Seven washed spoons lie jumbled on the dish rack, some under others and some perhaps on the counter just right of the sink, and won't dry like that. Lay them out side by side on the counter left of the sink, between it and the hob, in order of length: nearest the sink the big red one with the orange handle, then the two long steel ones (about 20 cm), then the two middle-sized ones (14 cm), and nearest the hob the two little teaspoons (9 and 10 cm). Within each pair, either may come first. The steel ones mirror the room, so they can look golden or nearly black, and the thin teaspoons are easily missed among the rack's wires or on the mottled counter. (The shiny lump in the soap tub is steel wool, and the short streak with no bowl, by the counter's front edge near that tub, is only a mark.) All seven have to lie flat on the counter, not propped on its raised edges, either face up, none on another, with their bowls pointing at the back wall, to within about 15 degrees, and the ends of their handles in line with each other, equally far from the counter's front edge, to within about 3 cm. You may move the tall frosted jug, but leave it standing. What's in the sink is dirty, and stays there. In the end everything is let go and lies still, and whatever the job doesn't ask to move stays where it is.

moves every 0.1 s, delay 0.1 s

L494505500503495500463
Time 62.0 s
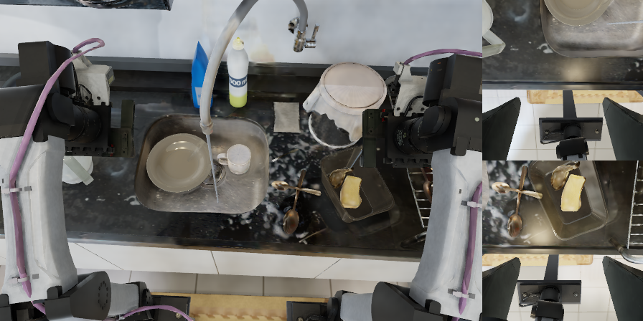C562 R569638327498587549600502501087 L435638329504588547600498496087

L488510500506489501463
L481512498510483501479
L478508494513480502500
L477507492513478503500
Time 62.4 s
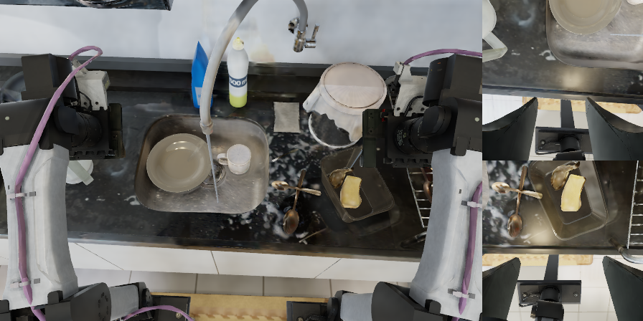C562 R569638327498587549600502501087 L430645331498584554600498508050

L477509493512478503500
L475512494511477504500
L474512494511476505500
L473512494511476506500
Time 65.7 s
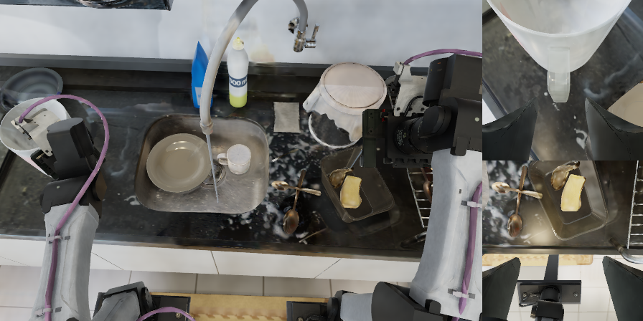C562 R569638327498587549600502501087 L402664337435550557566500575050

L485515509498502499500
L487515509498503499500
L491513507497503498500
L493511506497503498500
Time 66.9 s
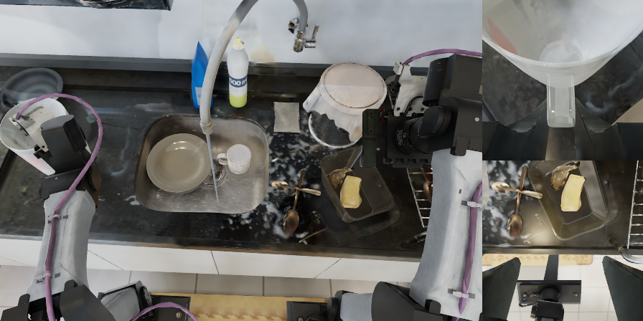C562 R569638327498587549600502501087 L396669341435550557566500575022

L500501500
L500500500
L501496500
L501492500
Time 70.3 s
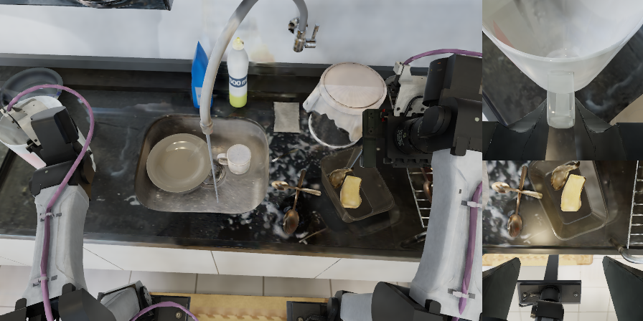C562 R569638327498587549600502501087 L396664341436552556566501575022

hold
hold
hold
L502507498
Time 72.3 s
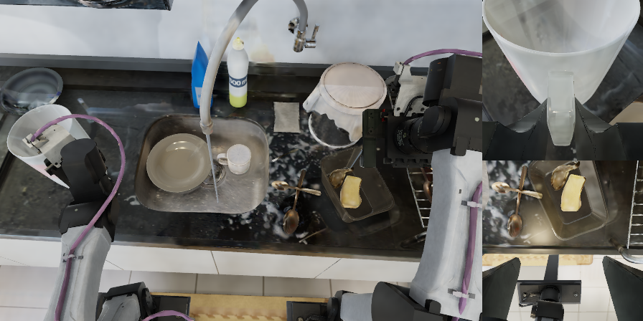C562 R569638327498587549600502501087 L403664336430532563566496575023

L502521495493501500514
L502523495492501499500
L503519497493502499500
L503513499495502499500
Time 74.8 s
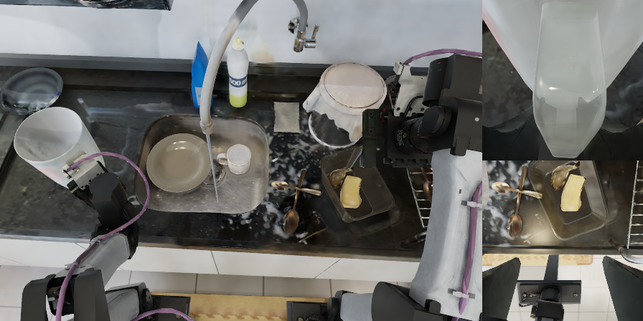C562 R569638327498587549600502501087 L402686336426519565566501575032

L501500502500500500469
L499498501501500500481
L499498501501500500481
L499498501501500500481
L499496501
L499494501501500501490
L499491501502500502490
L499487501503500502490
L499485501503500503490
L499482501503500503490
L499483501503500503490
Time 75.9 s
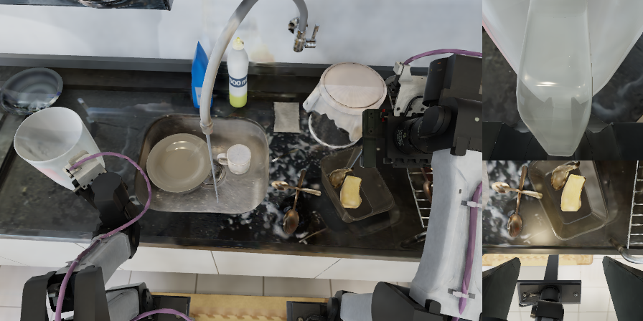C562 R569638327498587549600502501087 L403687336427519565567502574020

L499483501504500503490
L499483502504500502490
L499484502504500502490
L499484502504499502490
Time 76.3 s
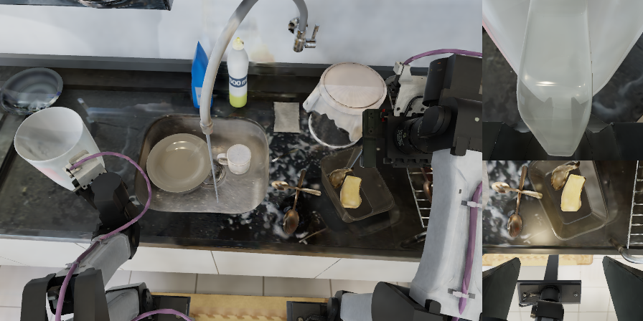C562 R569638327498587549600502501087 L403686336427520565567503574020

L499484502505499502490
L499485502504499502490
L499488502504499501490
L499491503
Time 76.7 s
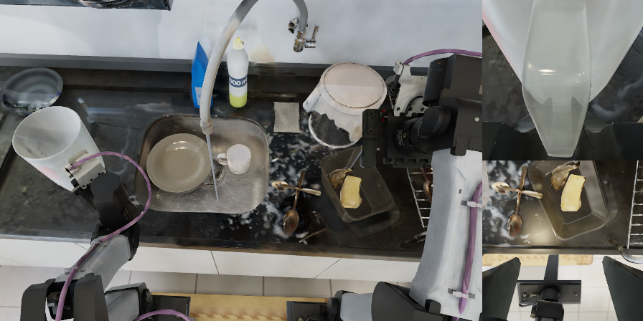C562 R569638327498587549600502501087 L403684336426517565567502574020

L499494503
L499494503
L499494503
L499494503
L499496503
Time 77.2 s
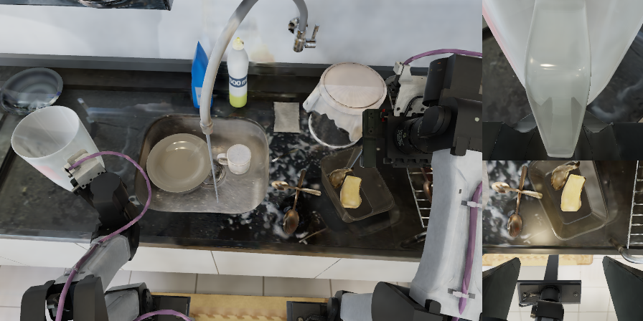C562 R569638327498587549600502501087 L403683336426517565566502575020

L500497502
L500497502
L500498502
L500498502
L500499502
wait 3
L502503499499502500490
L503506497499503499490
L503509494498507499490
L502513491498511498490
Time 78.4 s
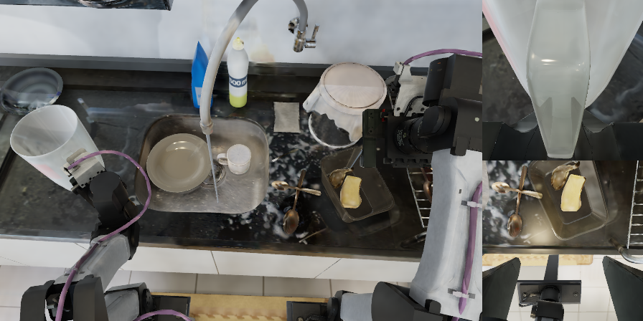C562 R569638327498587549600502501087 L403683336426516566567501574020

L500516487497518498490
L498520485496522499490
L498520488495528500490
L502520494494532500490
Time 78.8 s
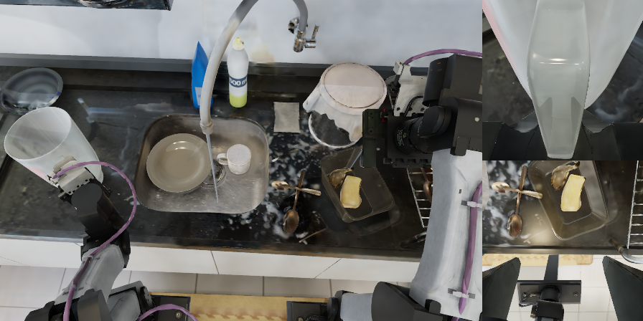C562 R569638327498587549600502501087 L396683333435515574575498566020

L506520501494536500490
L509520507494539499490
L512520513494537499490
L515519516495534498490
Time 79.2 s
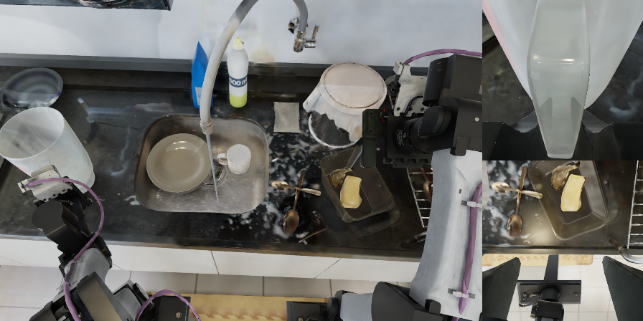C562 R569638327498587549600502501087 L389683333454515587588500547020

L518519514495530497490
L519519508496523496490
L518519505496517496490
L516519505496514496490
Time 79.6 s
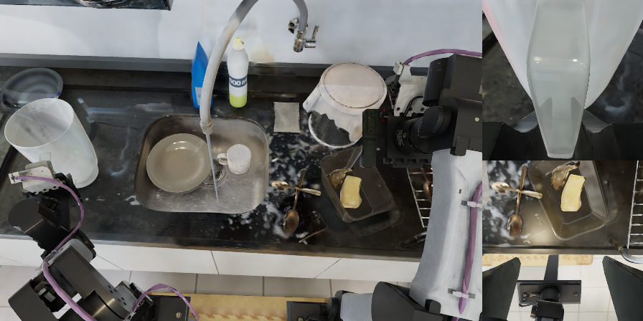C562 R569638327498587549600502501087 L389683337470514594595502530020

L512519505496512496490
L510519504496510496490
L509519503496509496490
L510519500495508496490
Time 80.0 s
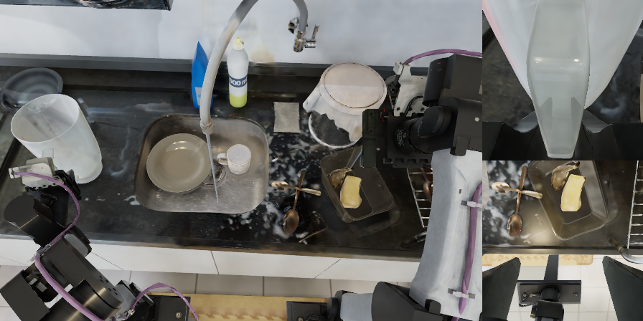C562 R569638327498587549600502501087 L389683340478514596597501522020

L510519497495506496490
L510518495496505496490
L511519495496505495490
L511519495496505495490
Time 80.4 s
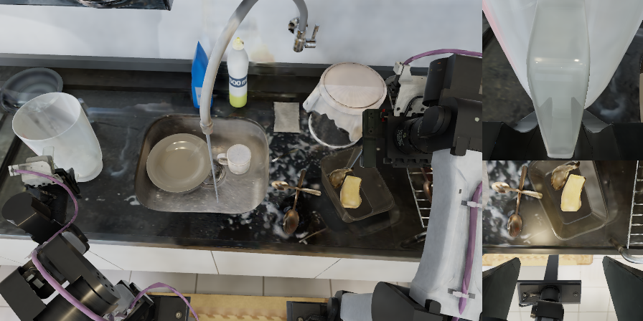C562 R569638327498587549600502501087 L389683340479514597598502521020

L511519495496505495490
L510518496496504495490
L510518496496503495490
L509517497496502495490
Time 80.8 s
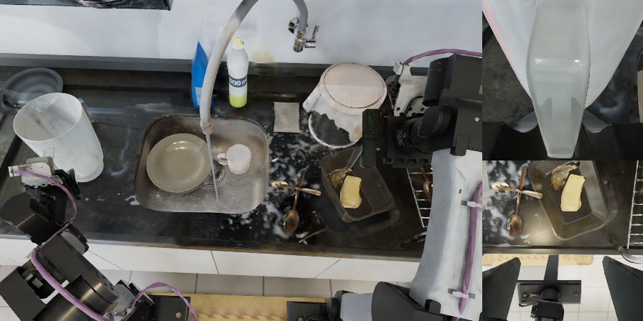C562 R569638327498587549600502501087 L390684340482515597598501518020

L507513497497501496490
L505508497
L503505497
L502502498
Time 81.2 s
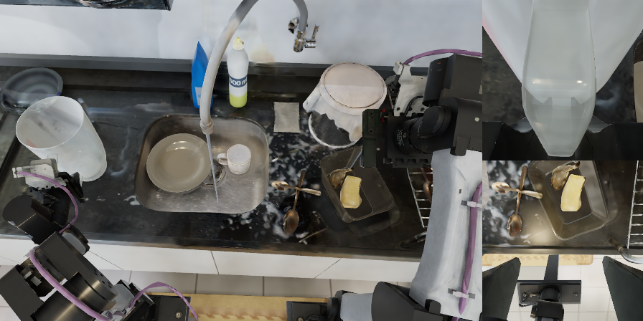C562 R569638327498587549600502501087 L391687339484518597599500517020

L502502499
L502502499
L501502498
L501502498
L501502499
L501502499
L500502499
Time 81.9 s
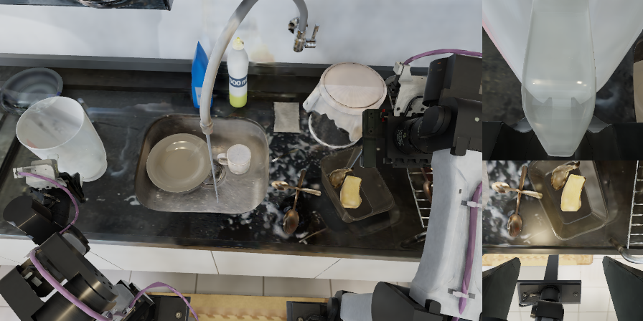C562 R569638327498587549600502501087 L391687339484518597599500517020

hold
L498501509
L497501519
L493501530500498499490
L490501539499497499490
L486501542499495499490
L484501542499494500490
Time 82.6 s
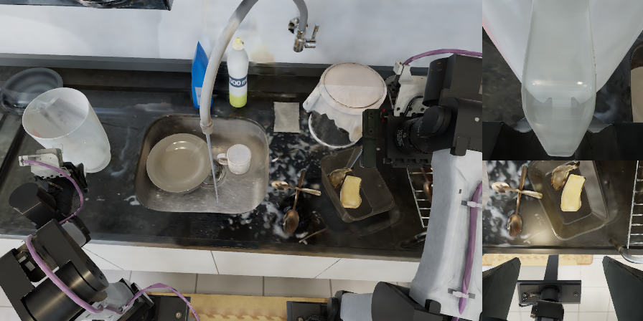C562 R569638327498587549600502501087 L392687350486518597599499514020

L483501542499493500490
L482501542499493500490
L481501542499493500490
L482501542499493500490
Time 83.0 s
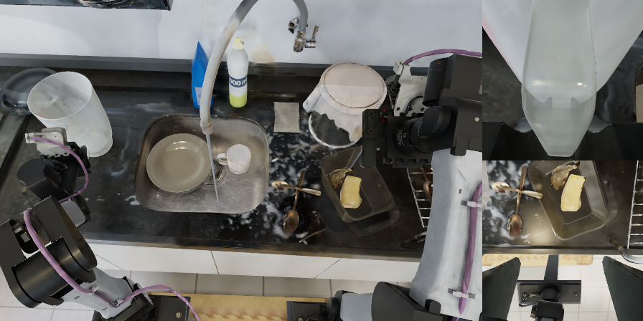C562 R569638327498587549600502501087 L390687363485518597599499515020

L483501542499493500490
L483502543500493500490
L484502544500494500490
L484502543500494500490
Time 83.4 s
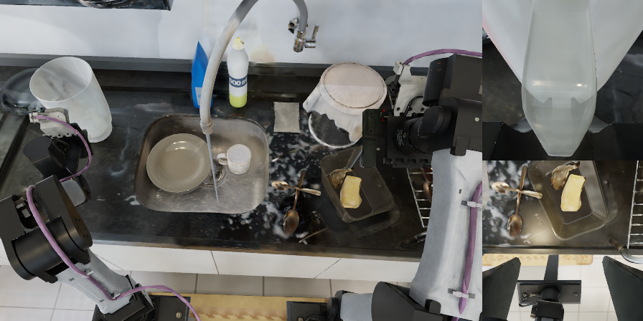C562 R569638327498587549600502501087 L388687376483518597598499518020

L487502530499495500490
L488502528499495500490
L489502528500495500490
L489502530500495500490
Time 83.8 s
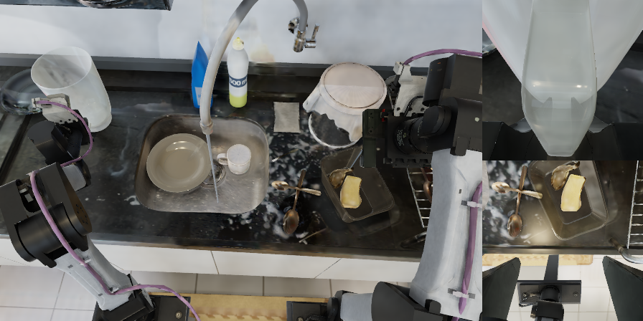C562 R569638327498587549600502501087 L386687383481519596598499519020

L491502522500496500490
L492503519500496500490
L492502519500496500490
L492503519500496500490
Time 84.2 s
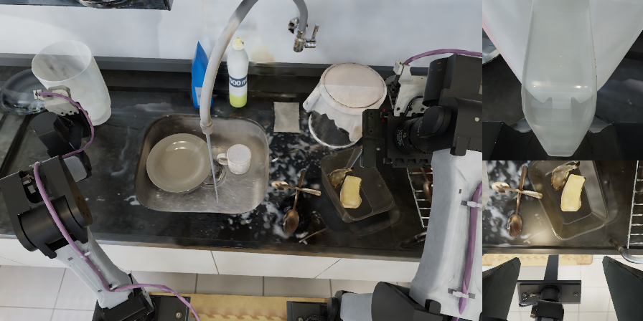C562 R569638327498587549600502501087 L385687389480519596598499521020

L493503518500497500490
L494503515500497500490
L494503516
L494503516500497500490
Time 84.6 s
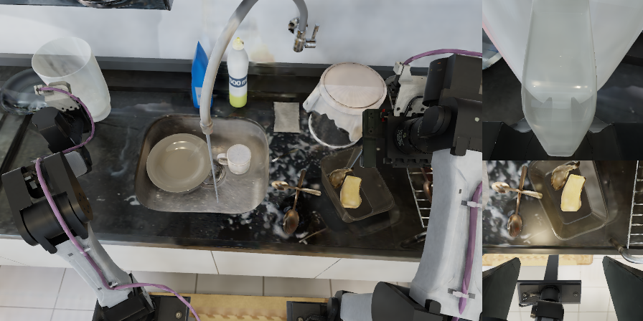C562 R569638327498587549600502501087 L384687392479519596598499521020

L494503517
L495503514
L496503511
L496503509
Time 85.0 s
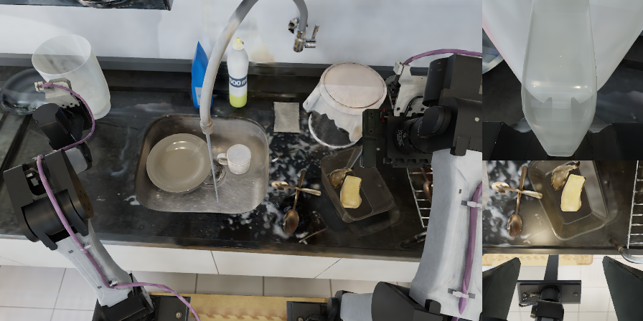C562 R569638327498587549600502501087 L384687394479519596598499522020

L496503509500498500523
L496503509500498500523
L496502509500498501519
L495490509502498503500
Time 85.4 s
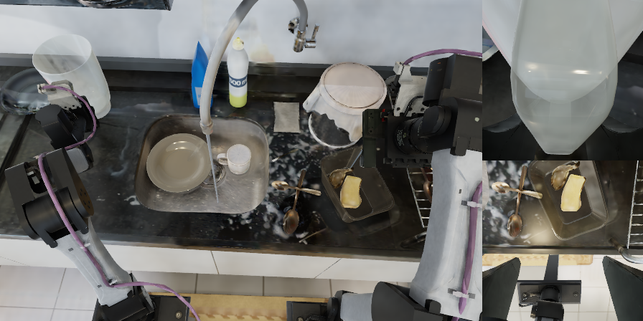C562 R569638327498587549600502501087 L385693394479524595597497522041

L494481508504498504500
L495484505503499504500
L497491501502499503500
L498493501
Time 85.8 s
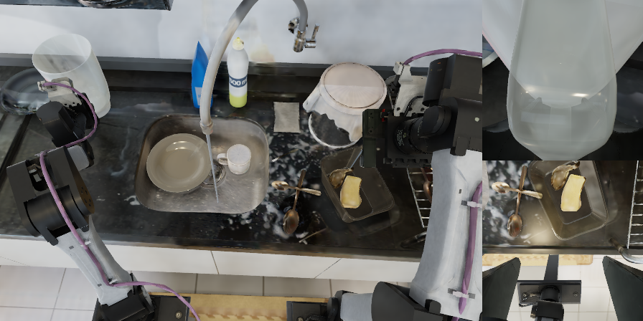C562 R569638327498587549600502501087 L384690396477521595597498524041

L498493501
L499494500
L499495500
L500495500
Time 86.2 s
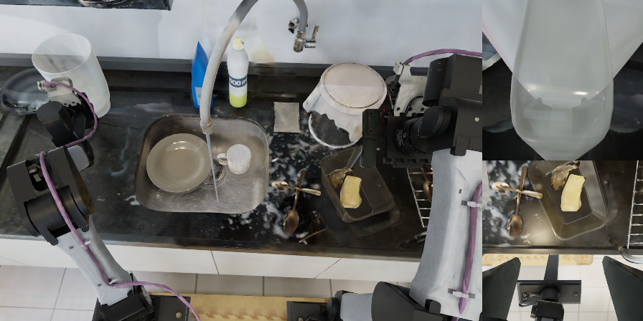C562 R569638327498587549600502501087 L383689396477520595597499524041

L500496500
L500497500
L500497500
L500497500
L500497500
L500497500
L500498500
L500498500
L500498500
L500498500
L500498500
L504498489
L507498479
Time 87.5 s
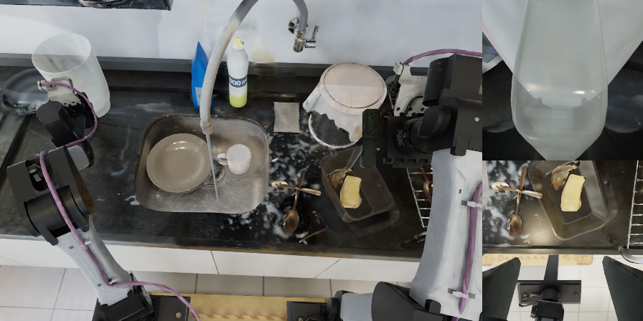C562 R569638327498587549600502501087 L383688397476519595597500524041

L511501465
L512508457497500498500
L513514454496500498500
L511515453496501498500
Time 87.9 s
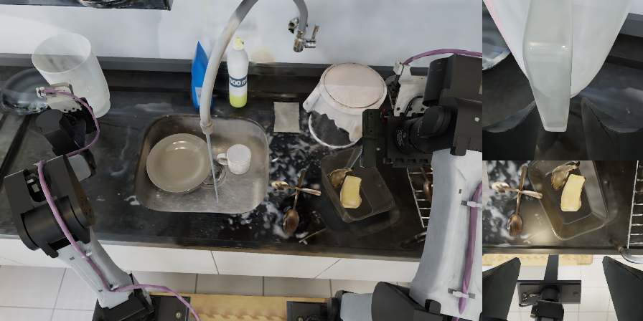C562 R569638327498587549600502501087 L387685386475516596597500525041

L516515455495500497483
L522516458494500496483
L529516464493498494491
L533519467492496493500
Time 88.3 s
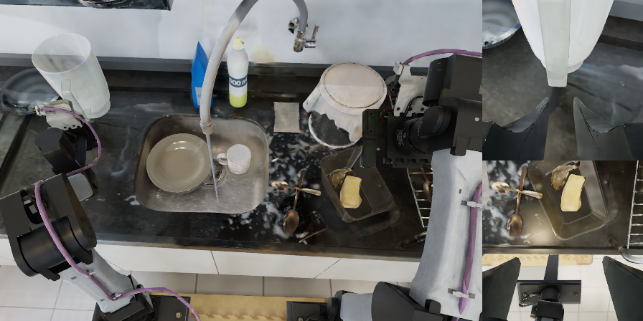C562 R569638327498587549600502501087 L391684374475518595597500526025

L537522471491494491500
L538524472490492489500
L536525472490490489500
L534524472491489489500
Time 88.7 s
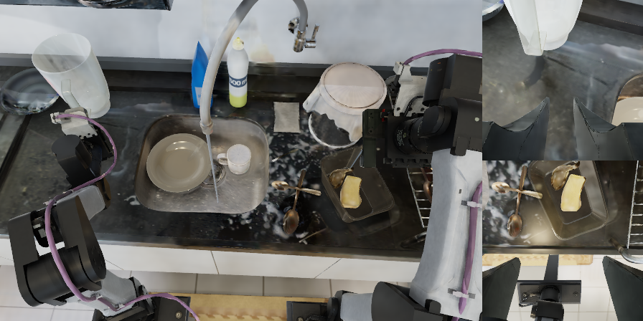C562 R569638327498587549600502501087 L405686366473527592596497529025

L533524471490488489500
L532525470490488488500
L531524470491488488500
L531524471492488489500
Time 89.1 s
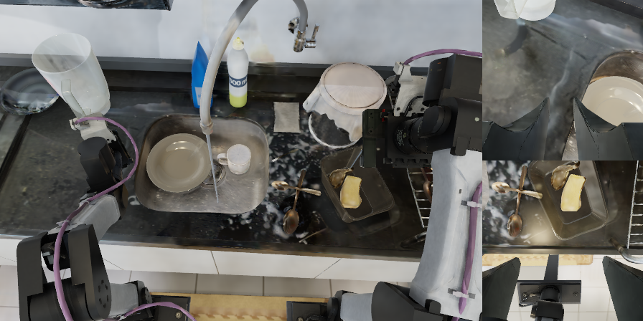C562 R569638327498587549600502501087 L416687361470536588593492535025

L531525470492488488500
L531525470491488488500
L530524470492487488500
L530522472493487489500
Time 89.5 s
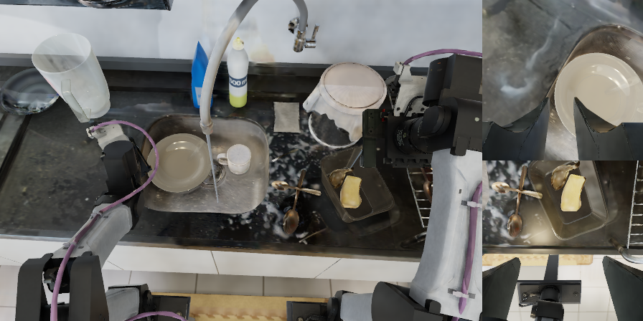C562 R569638327498587549600502501087 L430690353468546583589486542025

L529522472493487489500
L528522472493487488500
L529519474494487488500
L530515477496487488500
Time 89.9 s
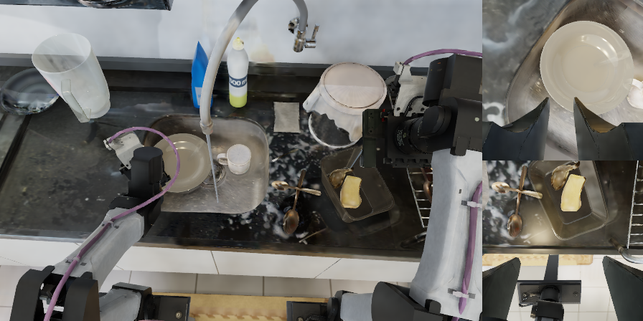C562 R569638327498587549600502501087 L442695344468557575585482550025

L530510482497488488500
L531506485498487487500
L532505487498487487500
L533507488498488487500
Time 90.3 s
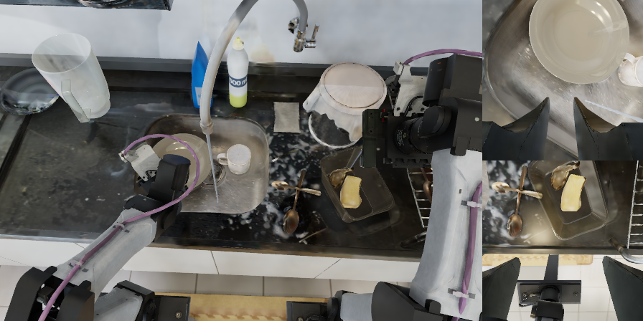C562 R569638327498587549600502501087 L455697337471566570580476556025

L534510489496488487500
L534514488494488488500
L536514490493489488500
L536513492493489488500
